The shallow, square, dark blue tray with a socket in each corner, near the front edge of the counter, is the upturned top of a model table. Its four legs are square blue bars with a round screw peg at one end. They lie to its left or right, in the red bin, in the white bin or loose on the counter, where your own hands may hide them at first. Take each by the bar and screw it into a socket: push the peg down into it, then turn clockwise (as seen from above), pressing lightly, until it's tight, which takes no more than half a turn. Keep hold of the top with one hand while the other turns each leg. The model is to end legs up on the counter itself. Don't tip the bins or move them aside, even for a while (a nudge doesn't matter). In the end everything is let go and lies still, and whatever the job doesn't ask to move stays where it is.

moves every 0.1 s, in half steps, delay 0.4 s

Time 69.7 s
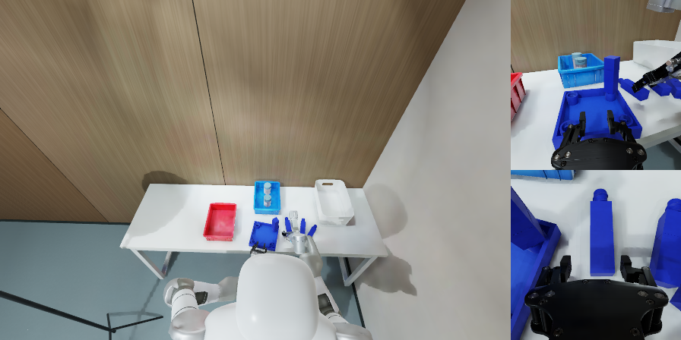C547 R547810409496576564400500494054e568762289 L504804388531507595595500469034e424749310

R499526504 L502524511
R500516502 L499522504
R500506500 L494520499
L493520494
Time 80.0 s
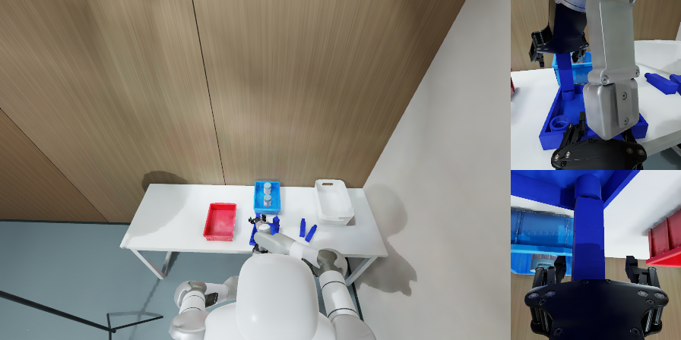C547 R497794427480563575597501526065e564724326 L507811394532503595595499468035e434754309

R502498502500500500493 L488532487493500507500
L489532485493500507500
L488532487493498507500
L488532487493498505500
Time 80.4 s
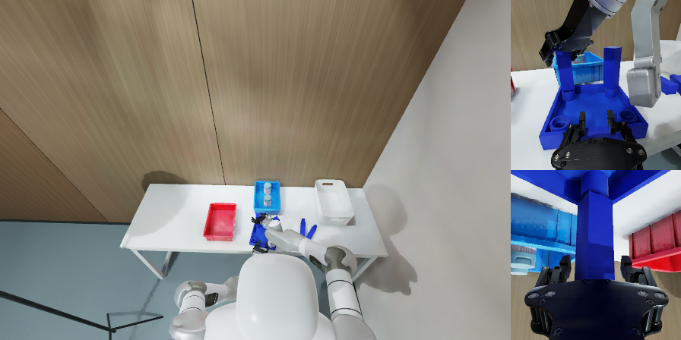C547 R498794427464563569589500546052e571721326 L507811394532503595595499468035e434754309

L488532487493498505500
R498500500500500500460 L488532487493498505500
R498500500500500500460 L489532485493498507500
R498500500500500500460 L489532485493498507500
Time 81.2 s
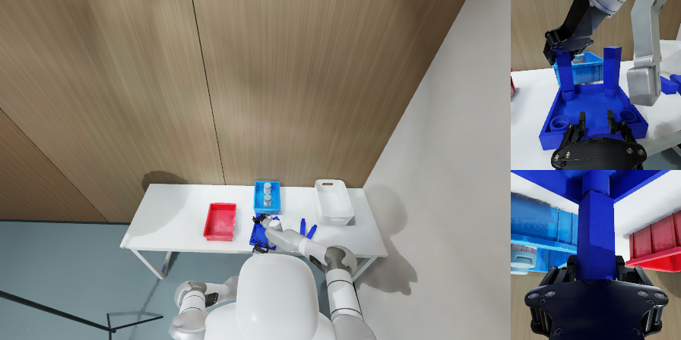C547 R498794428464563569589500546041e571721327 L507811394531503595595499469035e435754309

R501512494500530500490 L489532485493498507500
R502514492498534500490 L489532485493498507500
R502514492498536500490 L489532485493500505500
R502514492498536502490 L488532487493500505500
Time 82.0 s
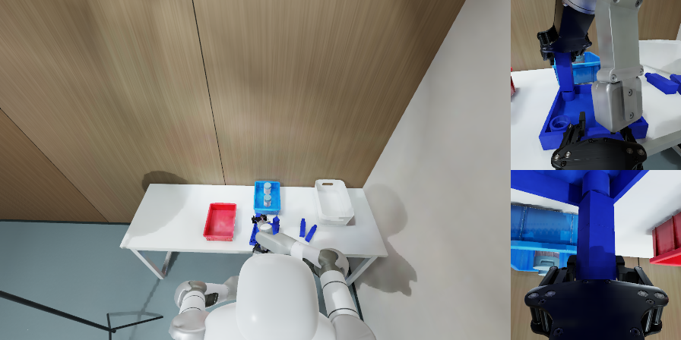C547 R499794428486562577598499518041e563725325 L507811394532503595595499468035e434754309

R497510493498500502512 L488532487493498507500
L488532487493500505500
L488532487493500505500
L488532487493498507500
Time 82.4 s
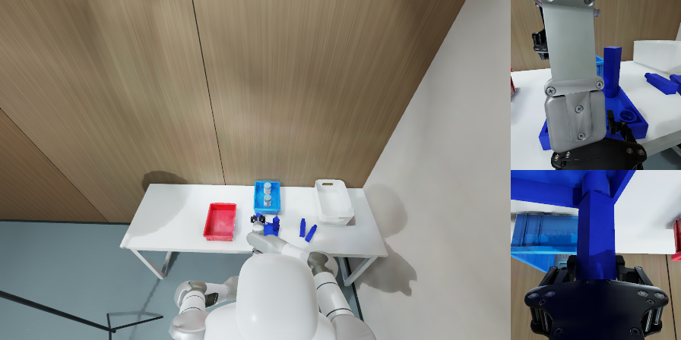C547 R499795427501562578600500499046e554727324 L507811394532503595595499468035e435754309

L488532487493498507500
R500498500498476500513 L488532487493498507500
R498496502498454500513 L488532487493498505500
R507490506498434498508 L489532485493498505500
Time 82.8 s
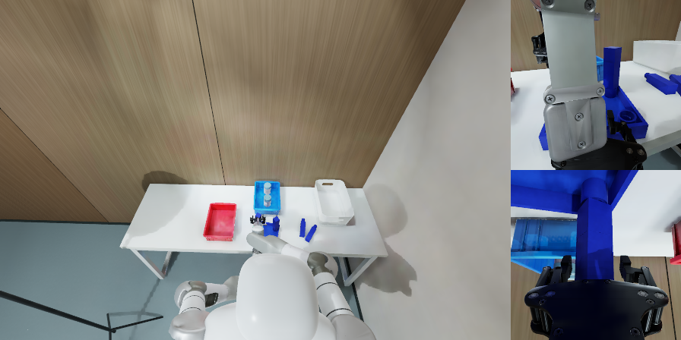C547 R499796427501563578600500499053e555727324 L507811394532503595595499468035e434754309

R505488505498422498500 L489532485493498507500
R515490507501422496500 L489532485493500507500
R517494508501426496500 L488532487493500505500
R516496510501442496492 L488532487493500505500
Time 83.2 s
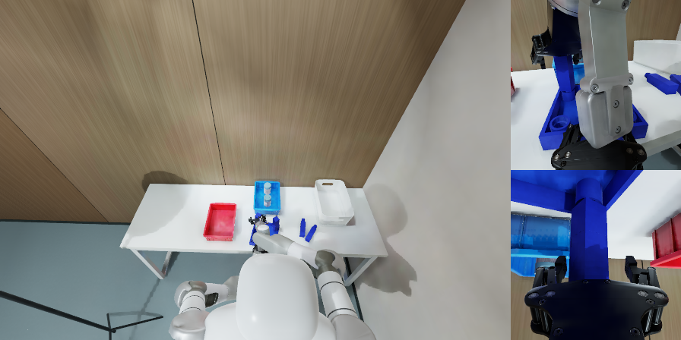C547 R497795426482564575597501523065e562725325 L507811394532503595595499468035e435754309

R514496511503454496492 L488532487493498507500
R507498507502476498484 L488532487493498507500
R509504506500496498489 L488532487493498507500
R504504501500500498493 L488532487493498505500
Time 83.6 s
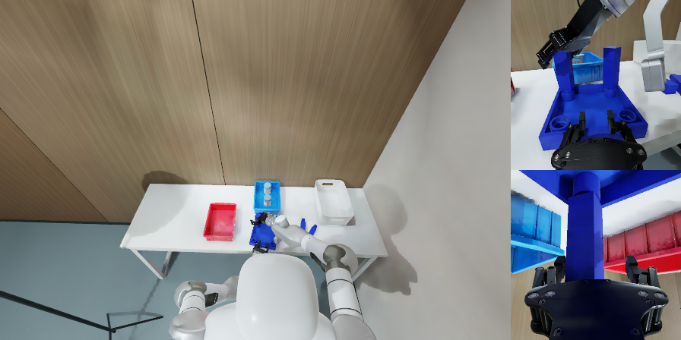C547 R496794426445564553570501571064e569719327 L507811394532503595595499468035e434754309

L488532487493498505500
L488532487493498507500
L488532487493498507500
L488532487493498507500
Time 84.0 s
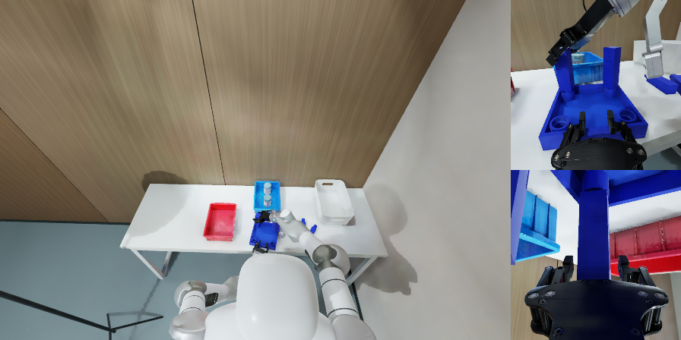C547 R497793427438564545558500581049e563719328 L507811394532503595595499468035e434754309

R502500502500500500460 L488532487493500505500
R502500500500500500460 L488532487493500505500
R500500500500500500463 L488532487493498507500
R502500500500500500467 L488532487493498507500
R502500500500500500467 L488532487493498507500
R502500500500500500467 L488532487493498505500
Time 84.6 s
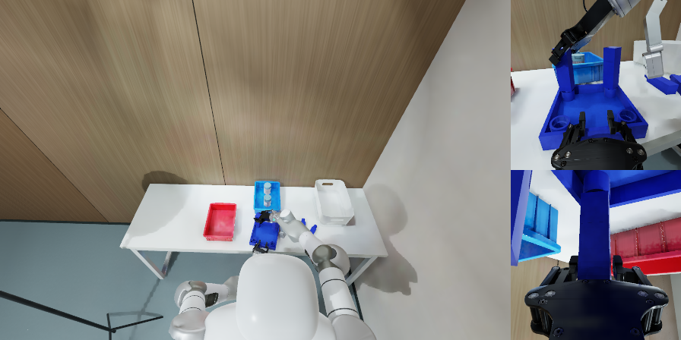C547 R497794427438564545558500581035e562719328 L507811394532503595595499468035e435754309

R502504498500510500490 L489532485493498505500
R503510496500522500490 L489532485493498507500
R503512495500534500490 L489532485493498507500
R506512493498542500490 L489532485493500505500
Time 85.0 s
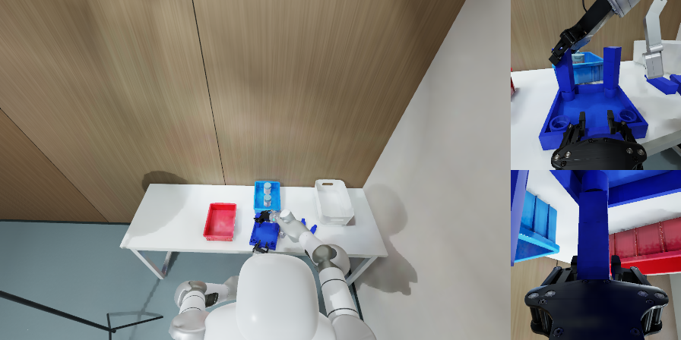C547 R497794427438564545558500581033e563719328 L507811394532503595595499468035e435754309

R504512493498546500490 L489532485493500505500
R504512493498546500490e506532489 L488532487493498505500
R504512493498544500490e492536488 L488532487493498505500
R502512490496546501490 L489532485493498507500
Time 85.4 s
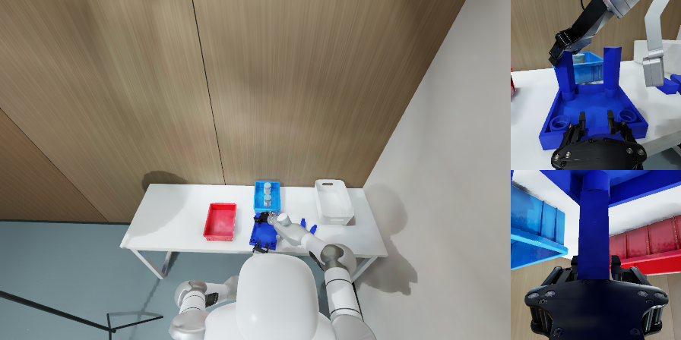C547 R498794427447563556573499569033e569719327 L507811394531503595595499469035e435754309

R502512490496546501490 L489532485491498506500
R500512492496546499490 L488532487493500507500
R498512491498546500490 L488532487493500505500
R498512491498546502490 L486532487493498505500
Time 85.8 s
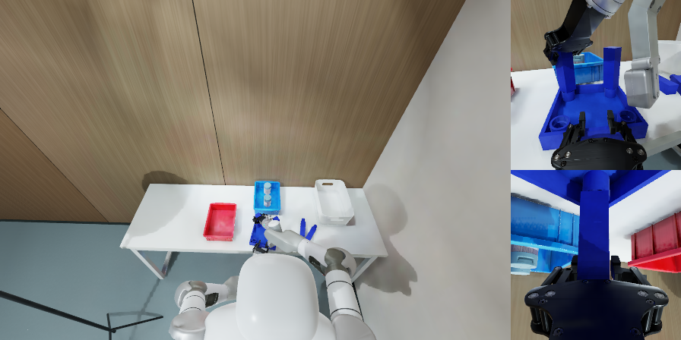C547 R498794428469563571591499541033e569723326 L507811394532503595595499468035e435754309

R496512491496526501490 L486532487493498505500
R494512491496506501490 L486532487493498505500
R494512491 L486532487493498505500
R494512491 L486532487493498505500
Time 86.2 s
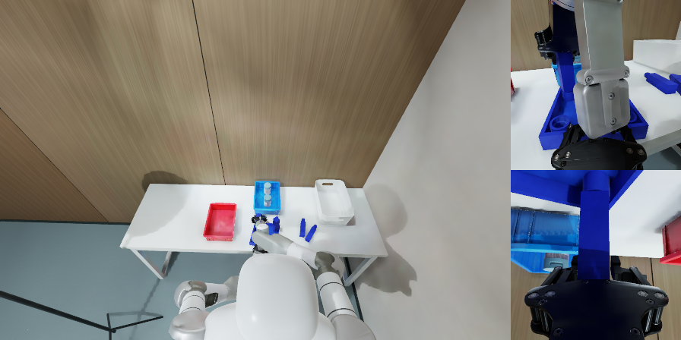C547 R500794428495563578600499507032e559727324 L507811394532503595595499468035e434754309

R494512491 L486532487493498505500
R494512491 L486532487493498505500
R494512491 L486532487493498505500
R494512491 L486532487493498505500
R494512491498498502522 L486532487493498505500
R494512491498498502522 L486532487493498505500
R493512493498498502520 L486532487493498507500
R498502500498500502505 L486532487493498507500
L488532487493498505500
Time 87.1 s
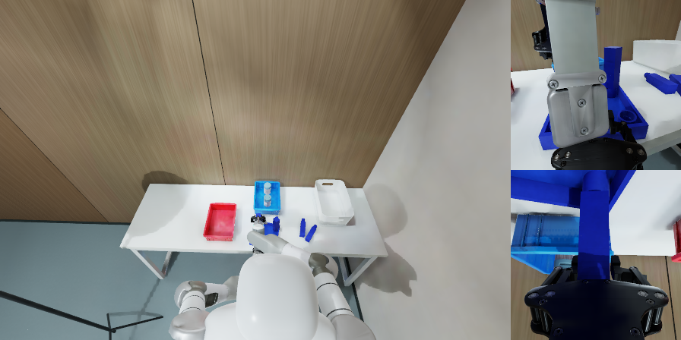C547 R500794428501563578600499500033e554728324 L507811394532503595595499468035e434754309

R498498500 L488532487493498505500
R498498500 L486532487493498505500
R497494504500480500512 L486532487493498507500
R497490505500462500512 L486532487493498507500
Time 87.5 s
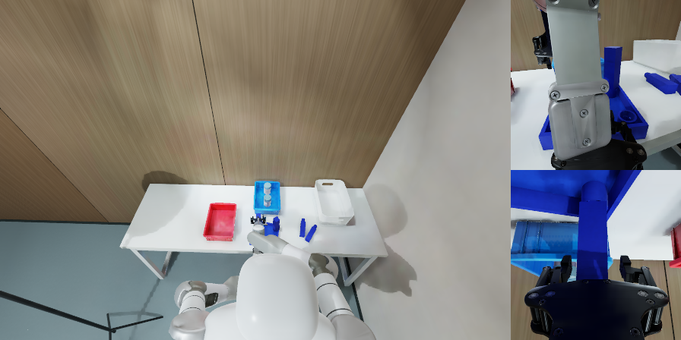C547 R500796427500564576600500500053e555729324 L507811394532503595595499468035e434754309

R511488508502450498509 L488532487493498507500
R505490505500444498500 L488532487493498505500
R509494504500452498493 L486532487493498505500
R509496504500462498492 L486532487493498505500
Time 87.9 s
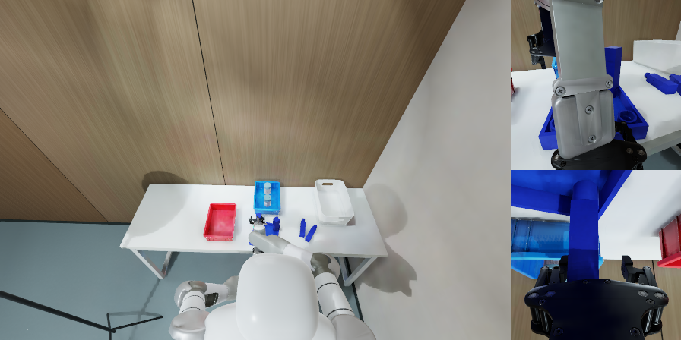C547 R497795427491565576599501511060e558728324 L507811394532503595595499468035e435754309

R510500502500480498484 L486532487493498507500
R511500504500496498489 L486532487493498507500
R504502501500500498493 L488532487493498505500
L488532487493500505500
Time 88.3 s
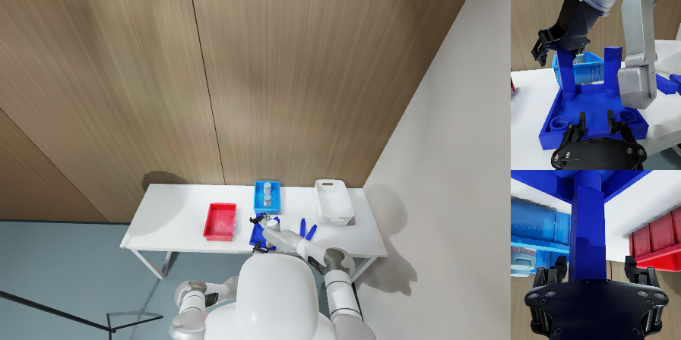C547 R497794427464564568589501546061e569723326 L507811394532503595595499468035e435754309

L486532487493500505500
L486532487493498507500
R502500500500500500460 L486532487493498507500
R502500500500500500460 L488532487493498507500
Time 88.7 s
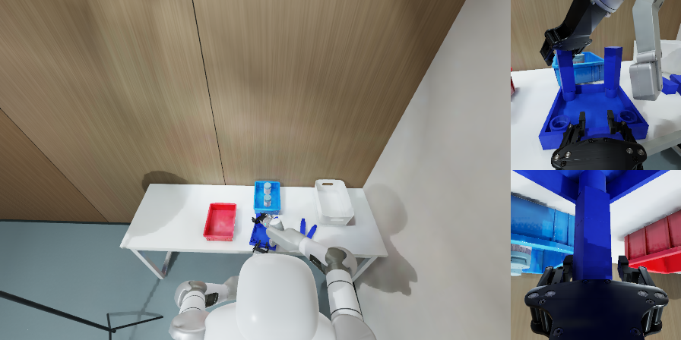C547 R498794427461564566586500550049e571722326 L507811394532503595595499468035e435754309

R498500498500500500460 L488532487493498505500
R498500498500500500460 L486532487493498505500
R498500500500500500460 L486532487493498507500
R498506498500510500490 L488532487493498507500
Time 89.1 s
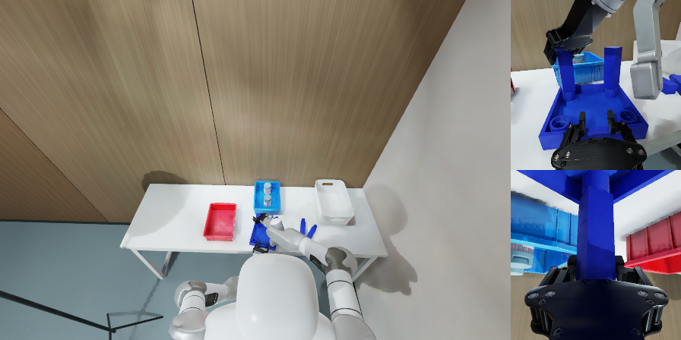C547 R498794428462564567587500550040e571722326 L507811394532503595595499468035e434754309

R501510494500520500490 L488532487493498507500
R502512492500530502490 L486532487493500505500
R500516492498538502490 L486532487493500505500
R500514492498542500490 L486532487493498507500
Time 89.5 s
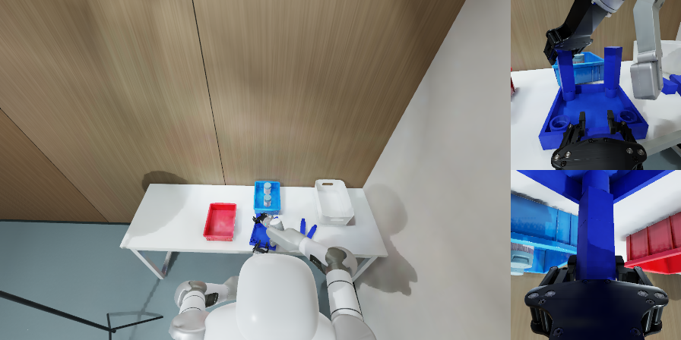C547 R498794428463564567587499549040e571722326 L507811394532503595595499468035e435754309

R500514492498540500463 L488532487493498507500
R498512491498540502465 L488532487493498507500
R498512491496540501467 L488532487493498505500
R495512493496524501523 L488532487493498505500
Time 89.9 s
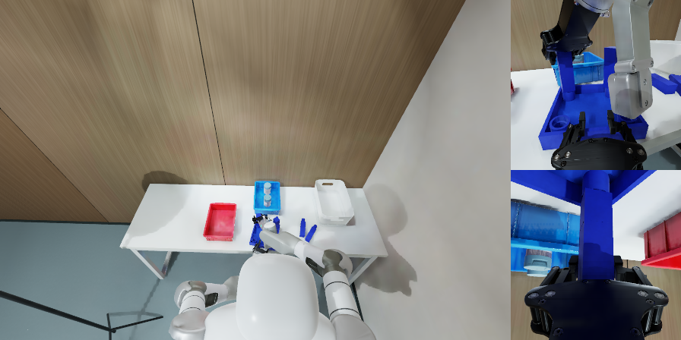C547 R499794428479563575596499527036e566725325 L507811394532503595595499468035e434754309

R495512493498508502524 L488532487493498507500
R495510493498500502520 L488532487493498507500
R502502498500500500505 L488532487493498507500
L488532487493498505500
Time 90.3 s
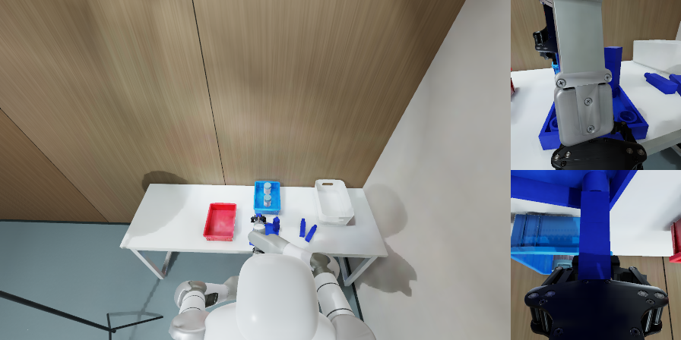C547 R500794428500563577600499500032e555728324 L507811394532503595595499468035e434754309

R506500501 L488532487493498505500
R504500501 L488532487493498507500
R502498502500478500512 L488532487493498507500
R499494504500454500512 L488532487493500507500
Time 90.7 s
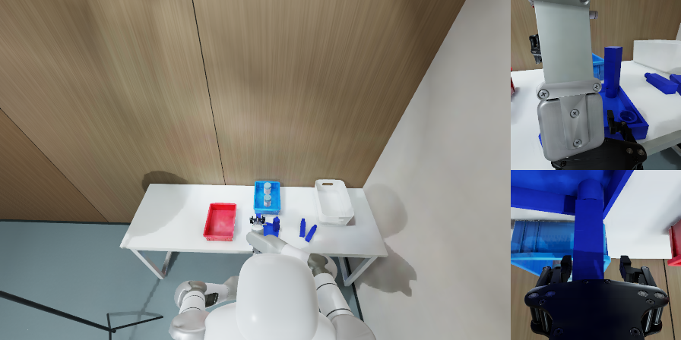C547 R499796427500564577600500499053e554729323 L507811394532503595595499468035e434754309

R509490506500434498508 L488532487493500505500
R503488505500422498500 L486532487493498505500
R509490504501422496500 L486532487493498507500
R513492507503426496500 L488532487493498507500
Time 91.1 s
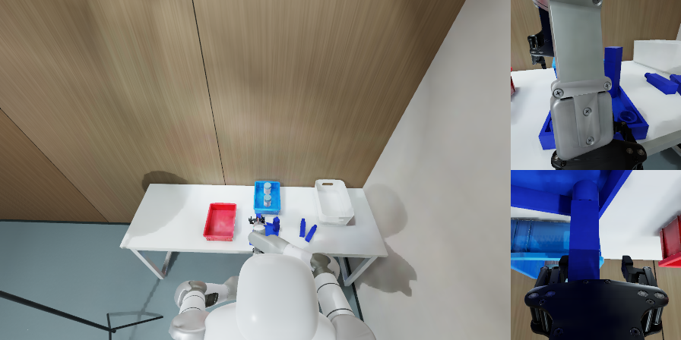C547 R497796426491564576599501511060e558728324 L507811394532503595595499469035e435754309

R511496506502440498493 L488532487493498507500
R511498506500452498493 L488532487493498505500
R503498505500476498485 L488532487493498505500
R505500507503496496489 L486532487493498507500
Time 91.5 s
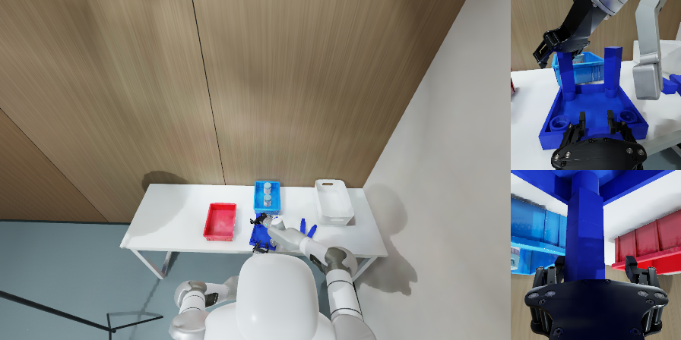C547 R496794426452564560578501562065e570721326 L507811394532503595595499468035e434754309

R500502500500500498493 L486532487493498507500
L488532487493500507500
L488532487493500505500
L486532487493498505500
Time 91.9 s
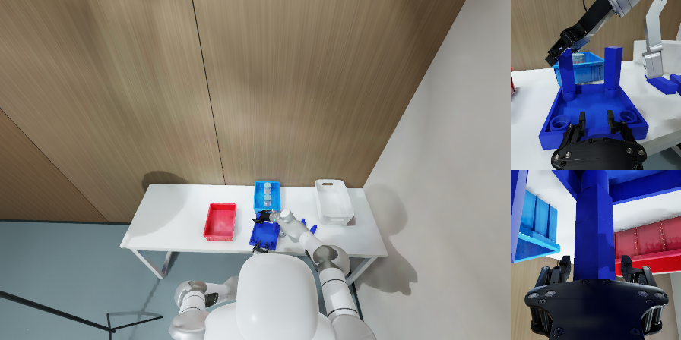C547 R498793427438564545558500581053e563720328 L507811394532503595595499468035e435754309

L486532487493498505500
R498500500500500500460 L488532487493498507500
R498500500500500500460 L488532487493498507500
R500500500500500500460 L486532487493498507500
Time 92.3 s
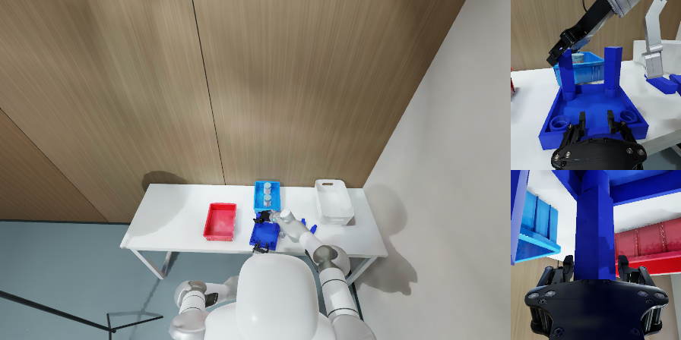C547 R498794427438564545558500581049e563720328 L507811394532503595595499468035e434754309

R500500500500500500460 L486532487493498505500
R500500500500500500460 L488532487493498505500
R500504498500510500490 L488532487493498505500
R503510496500520500490 L486532487493498507500
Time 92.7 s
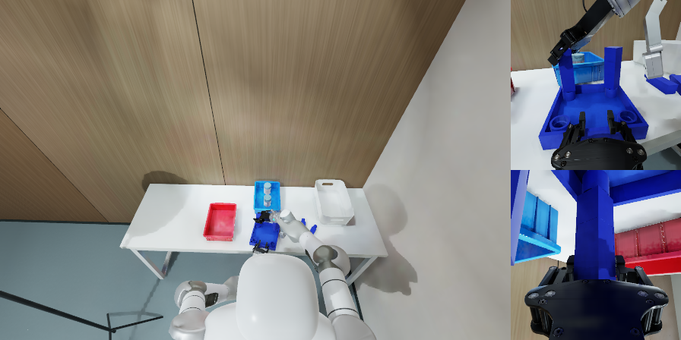C547 R498794427438564545559500581042e563720328 L507811394532503595595499468035e434754309

R500500500500500500490 L486532487493498507500
R500500500500500500490 L488532487493498507500
L488532487493500505500
R502500498 L488532487493500505500
